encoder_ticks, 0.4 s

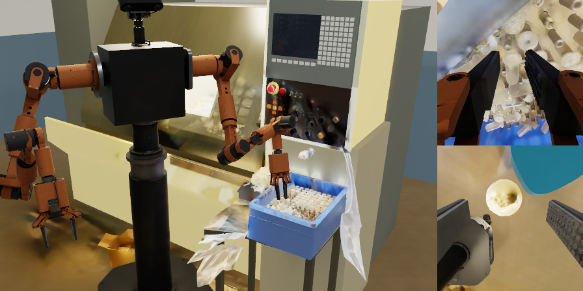R joints 117 -68 -83 -116 29 128 8, 366 -392 282, 25 4 -97, -1 -100 -4, 72. L joints 47 102 -18 122 -159 105 -58, 175 552 133, 31 -5 -95, 15 99 0, 26. Torso joints 58. Base. Camera 1554 -475 992, -84 43 -34, 46 89 0
3379,1279,1101,733,2376,3510,2136,72,2588,3208,1844,3434,241,3240,1384,26,58,0,0,2048

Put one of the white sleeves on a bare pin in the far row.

3379,1279,1101,733,2376,3510,2136,72,2584,3208,1838,3433,243,3236,1388,21,58,0,0,2048
